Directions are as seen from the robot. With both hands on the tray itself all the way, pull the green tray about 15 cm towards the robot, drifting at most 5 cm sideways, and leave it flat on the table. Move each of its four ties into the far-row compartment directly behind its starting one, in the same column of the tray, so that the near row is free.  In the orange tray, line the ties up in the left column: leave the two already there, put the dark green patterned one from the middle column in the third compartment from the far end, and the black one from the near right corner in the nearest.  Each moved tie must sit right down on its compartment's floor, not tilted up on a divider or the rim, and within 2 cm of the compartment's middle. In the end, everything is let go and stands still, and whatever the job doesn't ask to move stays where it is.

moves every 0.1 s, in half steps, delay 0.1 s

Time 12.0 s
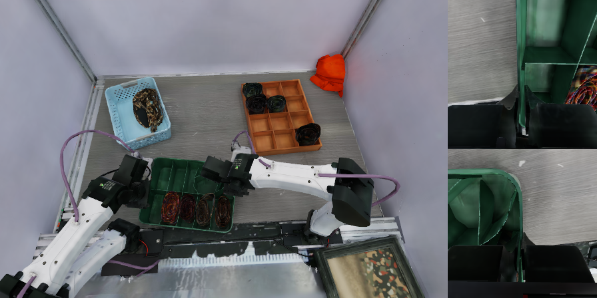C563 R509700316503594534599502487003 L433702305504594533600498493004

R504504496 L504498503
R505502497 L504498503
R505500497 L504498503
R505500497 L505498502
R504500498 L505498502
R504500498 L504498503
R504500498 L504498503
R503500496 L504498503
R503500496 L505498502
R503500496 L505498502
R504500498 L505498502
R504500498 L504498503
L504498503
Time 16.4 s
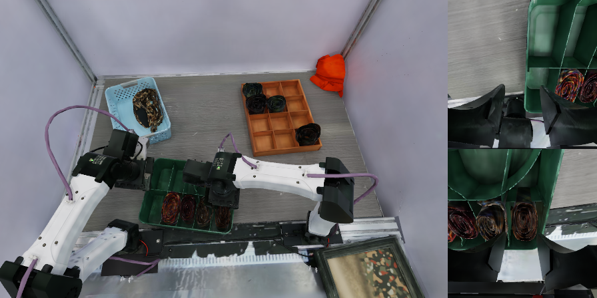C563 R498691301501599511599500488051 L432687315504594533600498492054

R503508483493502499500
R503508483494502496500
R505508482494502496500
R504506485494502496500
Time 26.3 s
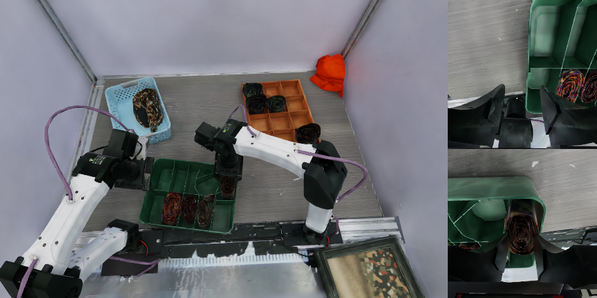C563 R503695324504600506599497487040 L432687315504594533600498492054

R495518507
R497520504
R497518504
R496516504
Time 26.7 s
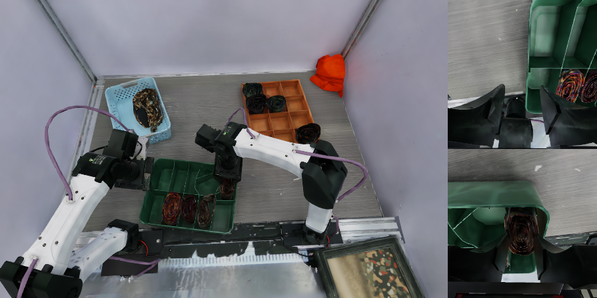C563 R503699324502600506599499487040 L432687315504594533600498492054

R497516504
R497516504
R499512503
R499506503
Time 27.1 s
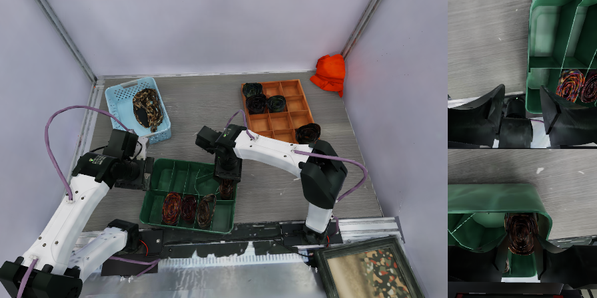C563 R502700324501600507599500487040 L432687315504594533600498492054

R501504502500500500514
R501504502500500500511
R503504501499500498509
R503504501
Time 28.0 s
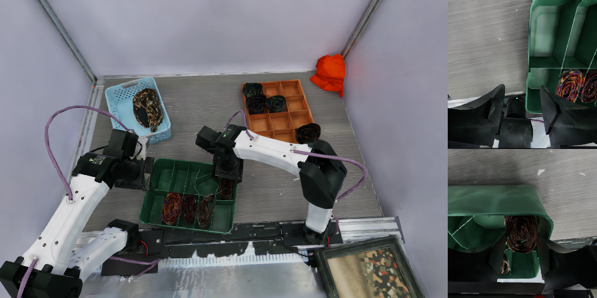C563 R502701324501600507599500487050 L432687315504594533600498492054

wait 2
R500480500
R500460500
R495434494
R488412488
R473424464
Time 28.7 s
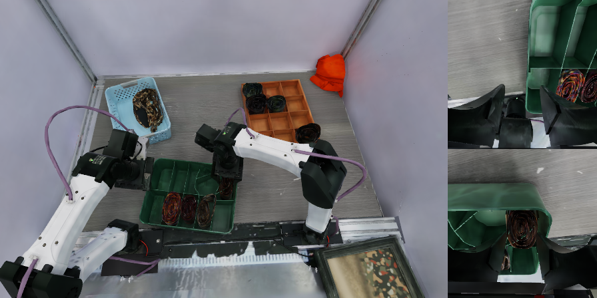C563 R501695325501600507599500487050 L432687315504594533600498492054

R463444438
R469470437
R461484430
R456490435502506499500
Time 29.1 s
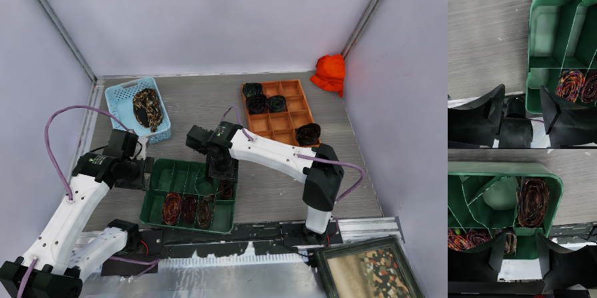C563 R497690318501600507600500490050 L432687315504594533600498492054

R446490431503508501500
R455488444504506503500
R459492453504508503505
R466494463503510501506
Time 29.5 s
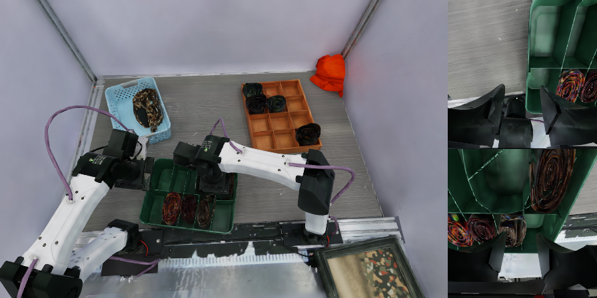C563 R491691308501600506600499491051 L432687315504594533600498492054

R465496466503510501505
R466496463504506503500
R472494467504506503500
R480496477504506503500
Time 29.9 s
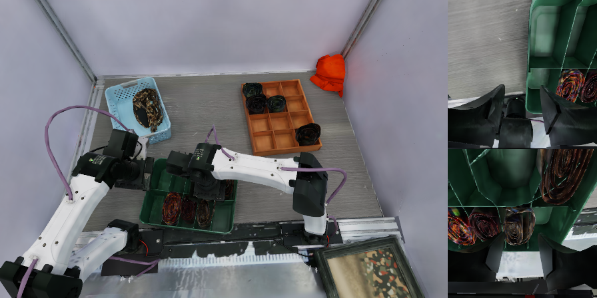C563 R487692304502600506599498489056 L432687315504594533600498492054

R481500485504506503500
R483504488504506503500
R483506488504504504500
R483508488504504504500
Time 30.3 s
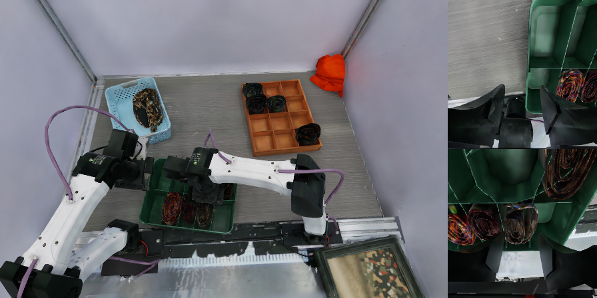C563 R486693302503600506599498488056 L432687315504594533600498492054

R486512489
R490510489
R494508492
R494504492
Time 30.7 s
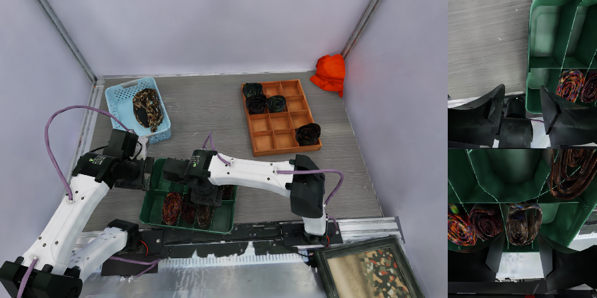C563 R485694302502600506599499488056 L432687315504594533600498492054

R494502492
R496502491
R496502493
R496502493
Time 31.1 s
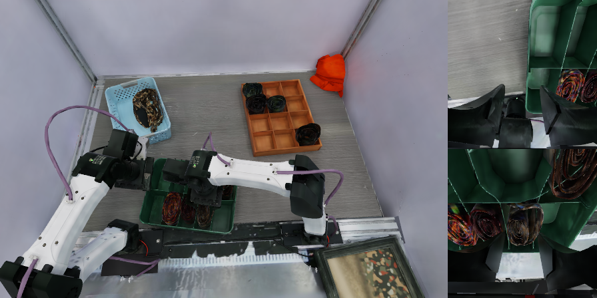C563 R484694301501600507599500487056 L432687315504594533600498492054

hold
hold
hold
hold
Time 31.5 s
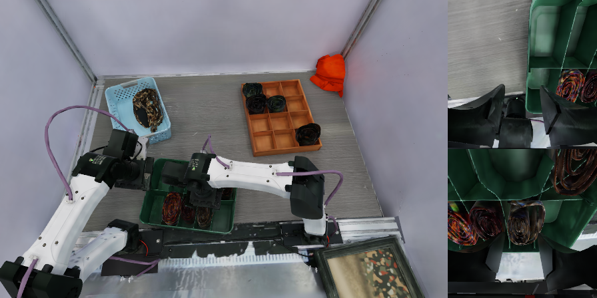C563 R484695300501600508599500486056 L432687315504594533600498492054

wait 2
R504506503
R504512503499498498500
R504512504
R500512504
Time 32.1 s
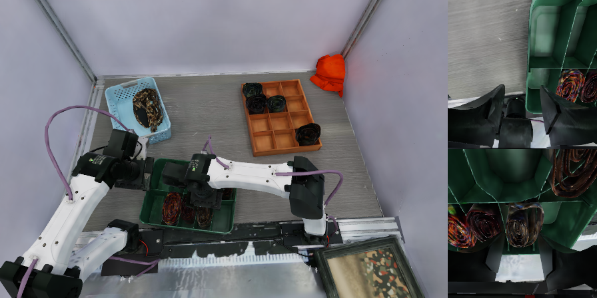C563 R485696300502600508599499486056 L432687315504594533600498492054

R500514504
R500514504
R500512504
R498510505
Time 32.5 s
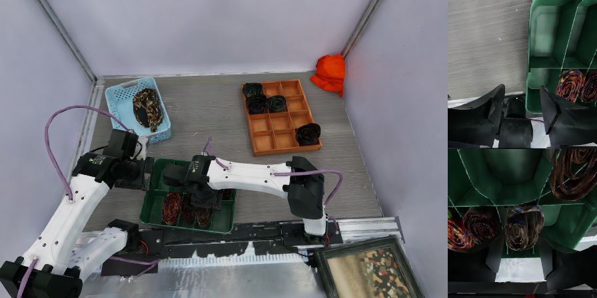C563 R485698300503600508599499486056 L432687315504594533600498492054

R498506505
R500504504
R500502504
R500500504
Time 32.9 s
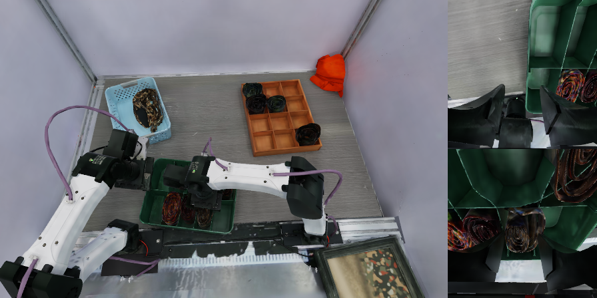C563 R485699300502600508599499486056 L432687315504594533600498492054

R500500504
R502500504
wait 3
R500498500500498500486
R500500500500498500486
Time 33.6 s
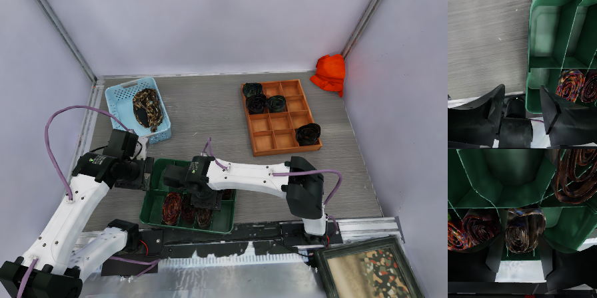C563 R485699300502600508599499487053 L432687315504594533600498492054

R500500500500500500489
hold
hold
hold
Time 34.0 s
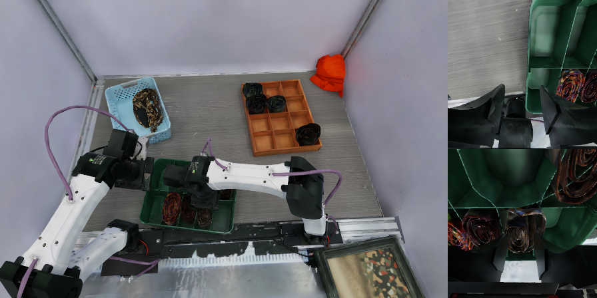C563 R485699300502600508599499488043 L432687315504594533600498492054

hold
R498506501
R498512501
R500516500
R500520500
R500518500
R500514500
R500514500
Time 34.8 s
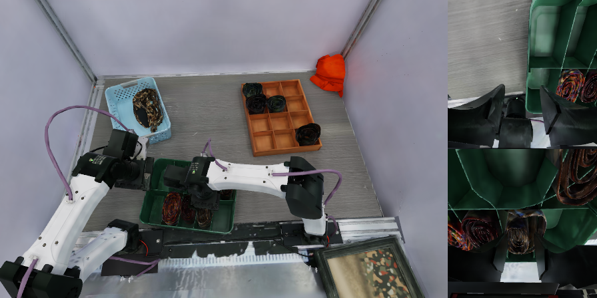C563 R485700300502600508599499488043 L432687315504594533600498492054

R500514500
R500514500500500500482
R500514500500500500482
R500514500500500500486
R500512500500500500487
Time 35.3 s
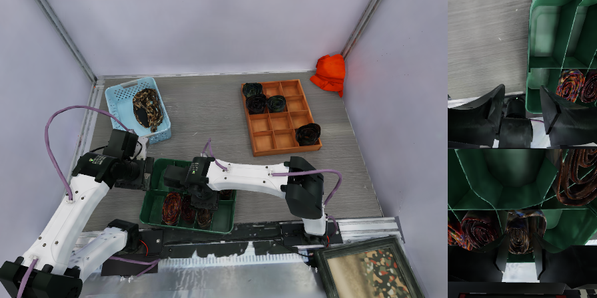C563 R485700300502600508599499488038 L432687315504594533600498492054

R500510500500500500487
R500510500500500500487
R501494497
R504476494
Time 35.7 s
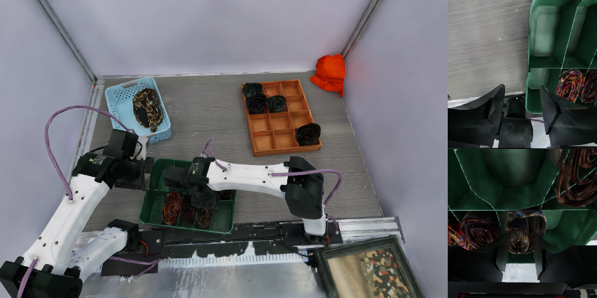C563 R485700300502600508599499488038 L432687315504594533600498492054

R505450493
R504424496
R505388497
R509364496
R516370505498502501490
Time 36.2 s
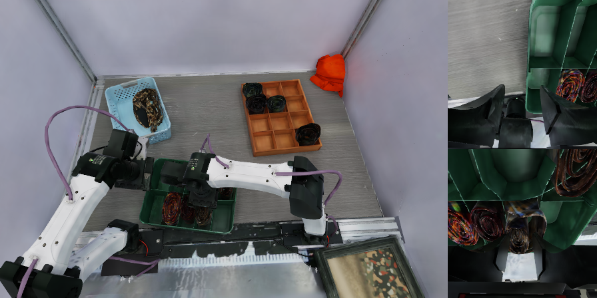C563 R484692301501600508599500488038 L432687315504594533600498492054

R521388514499502503490
R524428544499502507490
R528458566499500512490
R529474577500500513490
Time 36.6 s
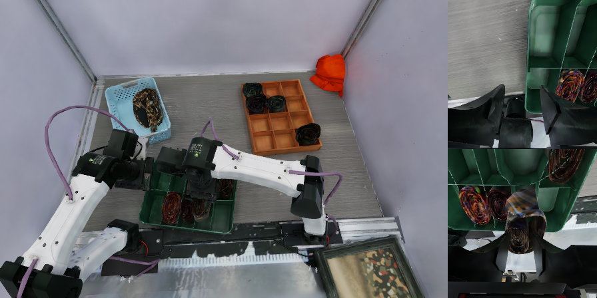C563 R484678306498600509599503487038 L432687315504594533600498492054

R524474575499498521490
R512468561502494526490
R503466550502492530490
R496466542503492528490
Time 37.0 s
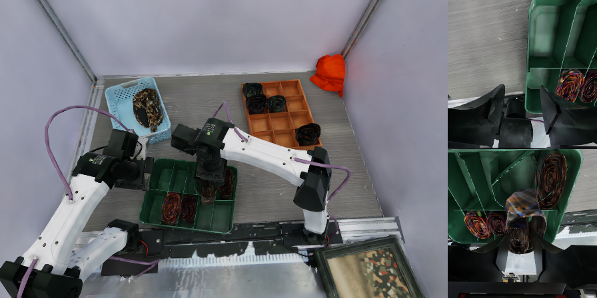C563 R489680317496600509599505485038 L432687315504594533600498492054

R495468534502494526490
R493468521502494521490
R494474514501496520490
R494476510500496518490
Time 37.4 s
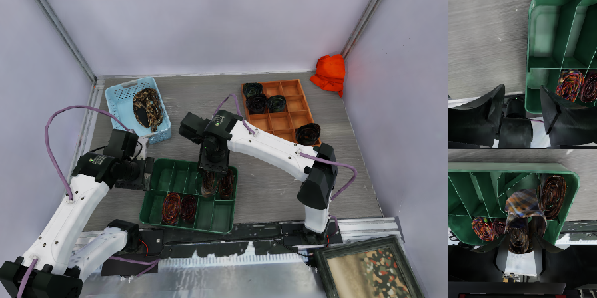C563 R489680323490599509598511486038 L432687315504594533600498492054

R495478509502496517490
R496478511502498517490
R496478511502498517490
R495476512502498517490
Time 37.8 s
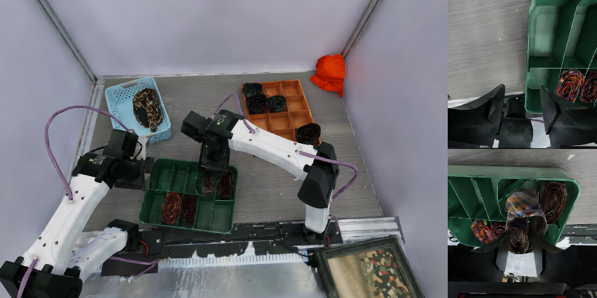C563 R489682324489599509598512487038 L432687315504594533600498492054

R494472510502498517490
R494468505502498517490
R493468499503498514490
R494466496503500514490
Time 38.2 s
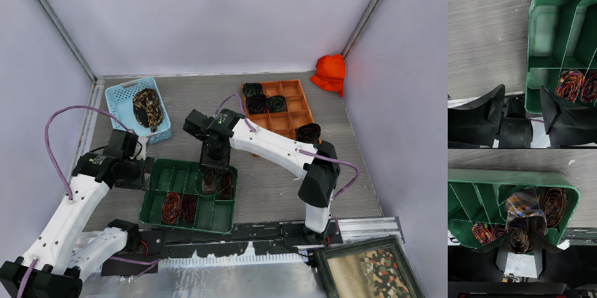C563 R489683326487599508598514488038 L432687315504594533600498492054

R494464496503500514490
R495464498503500514490
R495468498502500513490
R495478498500500509490
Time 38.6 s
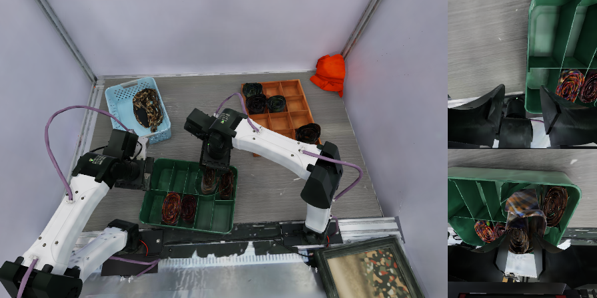C563 R489680326484598509598517488038 L432687315504594533600498492054

R496494500
R496502502
R497504504
R499504503
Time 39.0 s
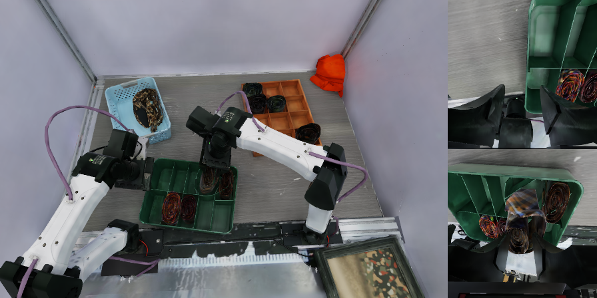C563 R489678325481598509597520488039 L432687315504594533600498492054

R499504503
R499504503
R499504503
R499504503
R498504501
R498504501
R498504501
R498504501
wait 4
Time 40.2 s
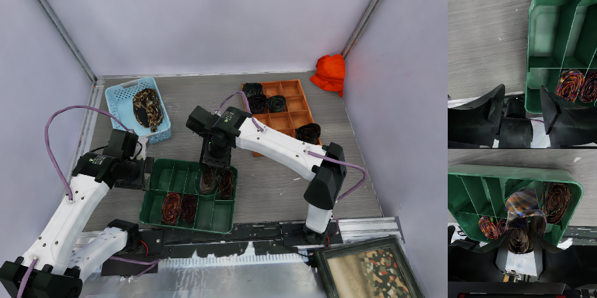C563 R489679326481598509597520488039 L432687315504594533600498492054

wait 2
R498506505
R495512509
R495520509
R499526507
R508526503
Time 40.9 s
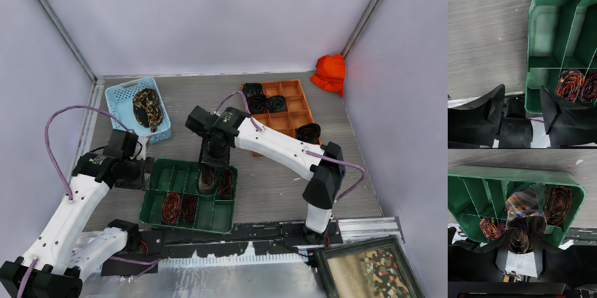C563 R487680327480597510597521488039 L432687315504594533600498492054

R520528499
R527524496
R530514497
R522508496
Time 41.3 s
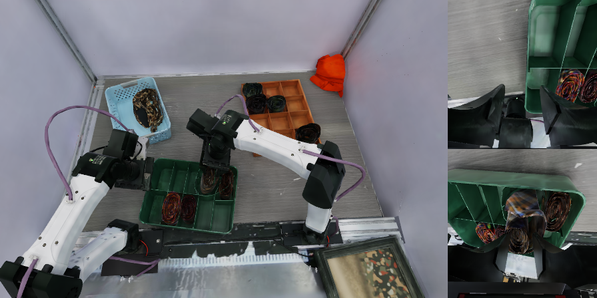C563 R490685327483598508598518487039 L432687315504594533600498492054

R516502496
R509506496503500501490
R506514495501500497490
R497528495499500485490
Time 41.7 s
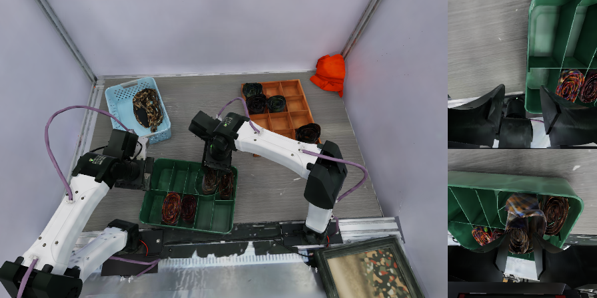C563 R490687327482598509597519488039 L432687315504594533600498492054

R491538495498500474490
R490540498499502471490
R493536495497502472490
R496524491500502478490
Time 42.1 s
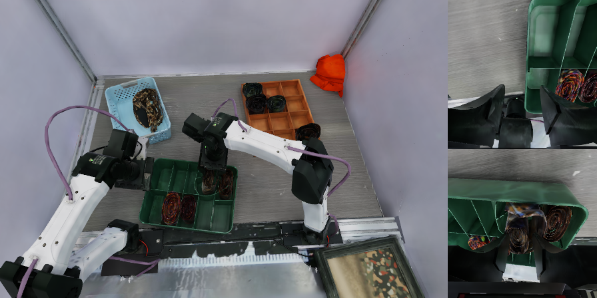C563 R488692328491599507599510488039 L432687315504594533600498492054

R498514492500504482490
R498516492501504484490
R501512493501504488490
R503512492502504490490
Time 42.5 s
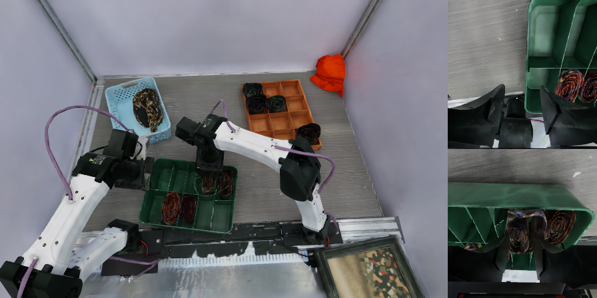C563 R487695328498600506599503489039 L432687315504594533600498492054

R503512492503504492490
R504516494502504495490
R504516494502504495490
R505514493502504495490
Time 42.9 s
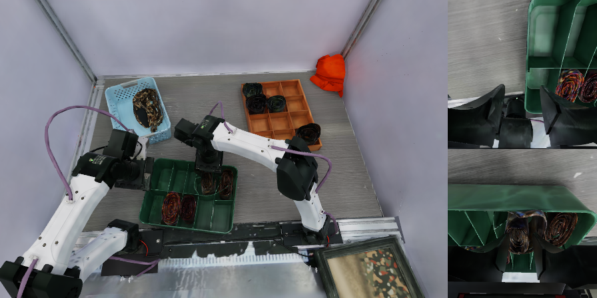C563 R486697328499600506599501489039 L432687315504594533600498492054

R505514493502504495490
R505514493502504495516
R505514493502504495516
R505514493502504495514
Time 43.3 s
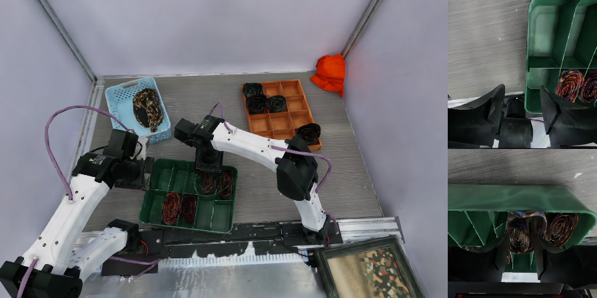C563 R486697329499600507599502489046 L432687315504594533600498492054

R509512491501504493500
R509508491499502494500
R507506492
R506502495
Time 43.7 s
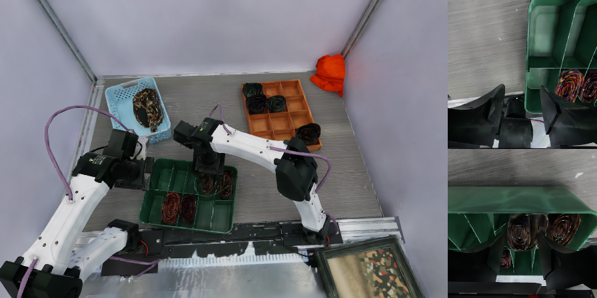C563 R486698328500600508599501487054 L432687315504594533600498492054

R507502496
R507502496
R505500497
R504500498
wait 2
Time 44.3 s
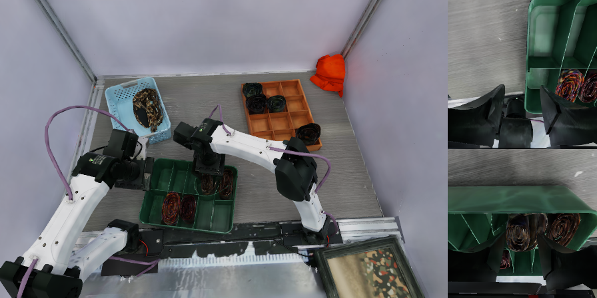C563 R486699328501600508599500487054 L432687315504594533600498492054

hold
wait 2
R498476501 L521502488491500500500
R498454501 L539502476483500502500
R504436509 L562504463475500503500
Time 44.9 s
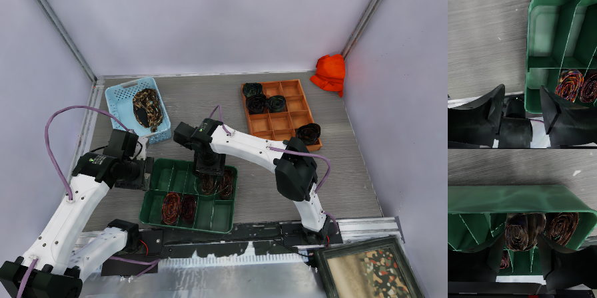C563 R487698327502600507599498487054 L433687315505595532600498492054

R507426519504500504500 L573502455469496504500
R516428523 L574502452468490507500
R537446542507496501500 L570504452466486508500
R552456564512494501500 L567504451467486510500
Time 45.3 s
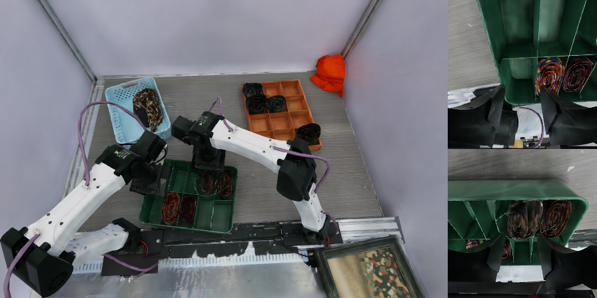C563 R487690328502600507599499487054 L445689309504599516599498487054

R561468579514494502500 L562504454469486509500
R567468585518492505507 L547512463478488504500
R564466584519490506507 L531518471486490503500
R561464586522488509506 L519524479491492500500
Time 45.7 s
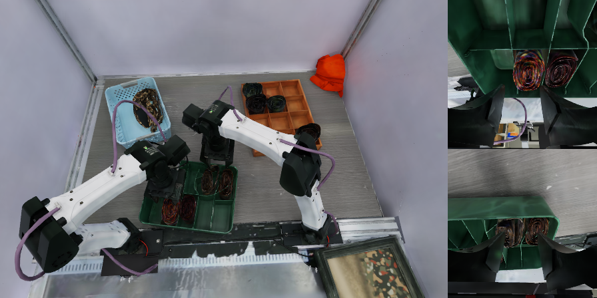C563 R497690338506599510599495488060 L454691303499600502600501491054

R541466573521488510500 L513524485494494501500
R544470574521488510500 L507520488494496501500
R543470577522488509500 L505512491
R552472586522488509500 L503506492
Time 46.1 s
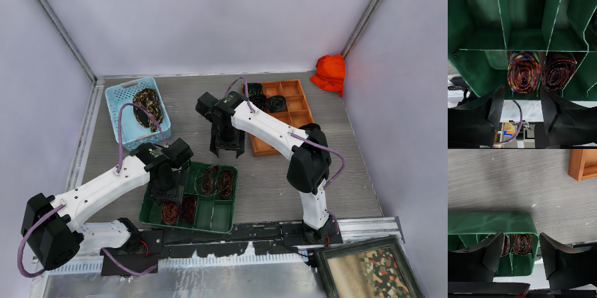C563 R504689347505599514599496491061 L455693302499600501600501493054

R544468576522490509500 L500506491
R544468579523490511507 L499506489
R545468578525488510507 L499504489
R551466589525488510505 L499502494
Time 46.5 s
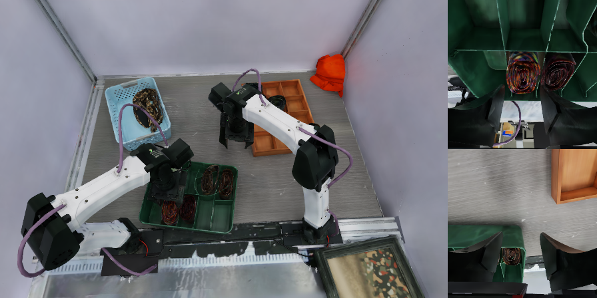C563 R511689356504598518600497493065 L456694302499600500600501494054

R544466579524490508500 L498502496
R545466582524490508500
R543466582527488509500
R549464590527488509500
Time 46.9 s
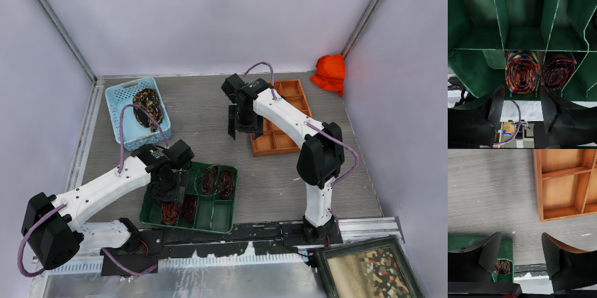C563 R519689365503597523600498495068 L456694301499600500600501493054

R542466580524490508500
R544464581524490508507
R542464584527488509507
R545464596529486508505
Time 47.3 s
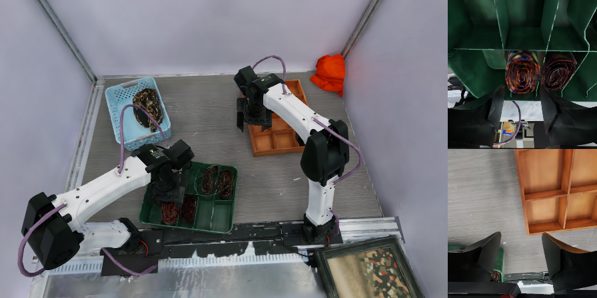C563 R527689374503596528600498498072 L456694301499600500600501493054

R537466584527488509500
R536466587525488510500
R532468591526486512500
R537468602528486511500
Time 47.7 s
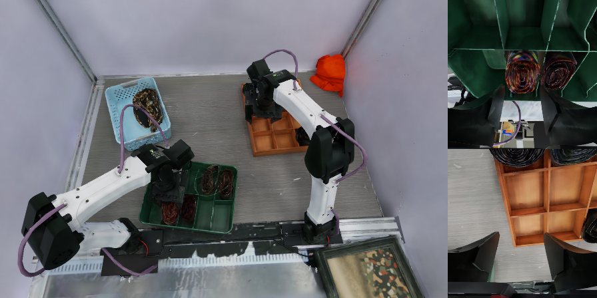C563 R535688383502594534600498501075 L456694301499600500600501493054

R533472593525490510500
R535474594524488508507
R534474595525486510507
R538472604527486509505
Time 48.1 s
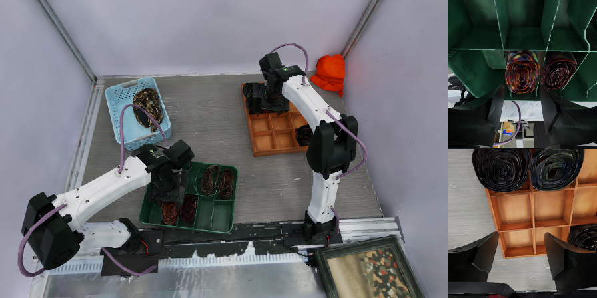C563 R542689392501592538600498503078 L456694301499600500600501493054

R535470592527488509500
R535470592526488507500
R530468588526486507500
R527466590527486509500
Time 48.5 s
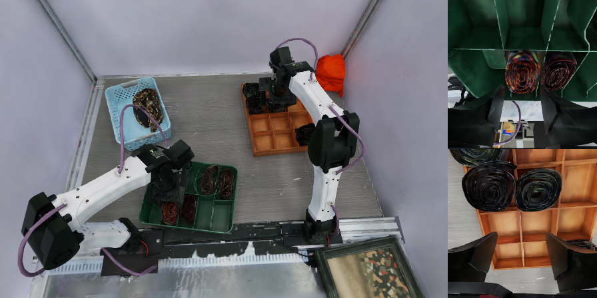C563 R549689401499591542600499505081 L456694301499600500600501493054

R530468583526490507500
R527468573524490508500
R519466566523490506505
R512466561523490506505
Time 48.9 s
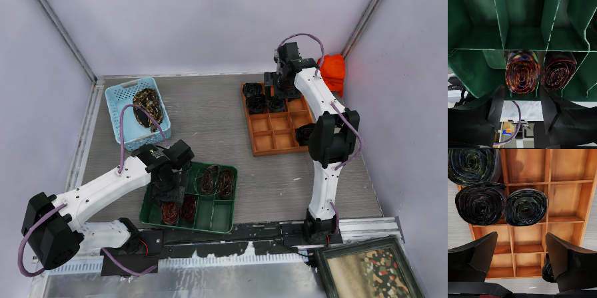C563 R554689408498589546600499507082 L456694301499600500600501493054

R510466555521492507500
R509466554521492507500
R511466553521494507500
R513466554521494507500
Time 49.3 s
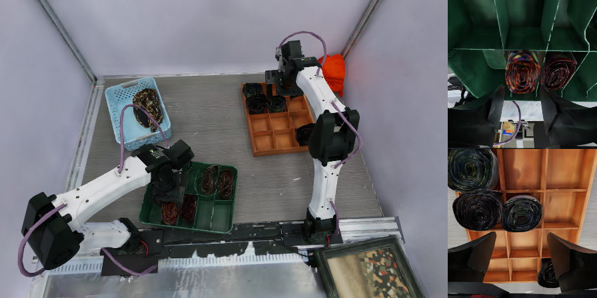C563 R556689412496588547600499509085 L456694301499600500600501493054

R512466552521494505500
R509466549521494505500
R503466543519494506500
R501466538519494506500
